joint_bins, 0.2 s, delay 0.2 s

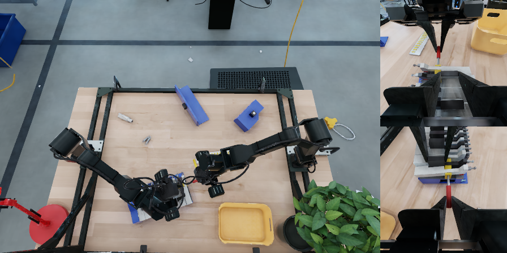R joints 10 107 63 -11 -5 -8, -93 -25 53, -19 54 -82, 94 33 0, 9. L joints -33 107 58 -4 -37 -39, -147 53 66, 25 -72 -65, -95 -32 -1, 35. Camera -293 -2 1013, 42 2 -91, 1 -100 -2

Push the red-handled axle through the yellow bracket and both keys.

128 131 132 127 128 128 0 128 128 128 128 128 128 74
